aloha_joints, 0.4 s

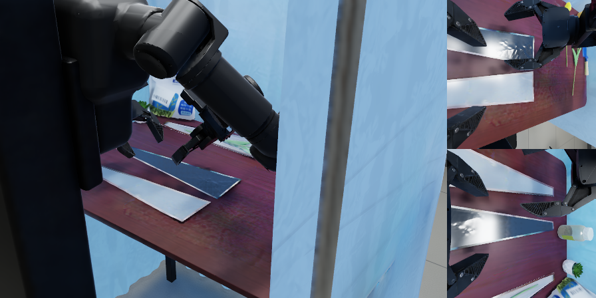R joints -33 -35 63 -112 -12 45 39, 347 60 58, 0 64 -77, 100 1 1, 108. L joints 21 28 -8 -133 -31 25 -83, 249 104 91, 0 -63 -77, -100 0 0, 108. Camera -709 -875 831, 70 53 -47, 60 -80 0
[0.360, 0.495, -0.141, -2.315, -0.545, 0.436, -1.457, 1.00, -0.579, -0.610, 1.097, -1.950, -0.217, 0.789, 0.685, 1.00]

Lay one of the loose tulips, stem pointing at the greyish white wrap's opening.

[0.360, 0.496, -0.143, -2.315, -0.544, 0.438, -1.456, 1.00, -0.602, -0.700, 1.122, -1.968, -0.188, 0.695, 0.764, 0.93]
